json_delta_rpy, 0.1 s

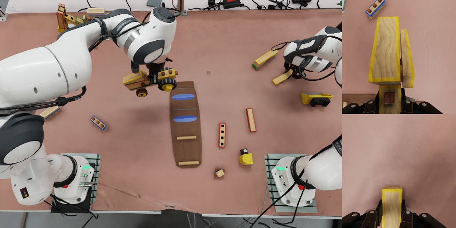R 524 -602 14, 0 0 -100, -87 -49 0, 31. L 376 136 248, -9 22 -97, 99 10 -6, 32. Camera -49 27 1057, 31 3 -95, 0 -100 -3

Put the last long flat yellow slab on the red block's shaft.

{"right": {"grip": 0.00}, "left": {"position": {"x": -0.3, "y": -0.8, "z": 0.0}, "rotation": {"roll": 0.2, "pitch": 0.0, "yaw": -2.6}, "grip": 0.00}}
